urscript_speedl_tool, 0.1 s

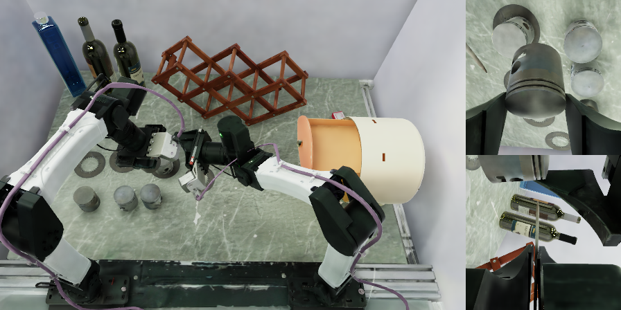R -112 737 495, -93 28 22, -30 -95 -4, 2. L -207 766 457, 32 94 11, -15 16 -97, 57. Camera 944, 4 85 52, 100 -4 0

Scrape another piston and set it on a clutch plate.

speedl(in_tool([0.000, 0.000, 0.000, 0.00, 0.00, 0.00]), a=5) # right
rq_move(255) # right
speedl(in_tool([-0.004, 0.004, 0.005, 0.00, 0.00, 0.00]), a=5) # left
rq_move(207) # left
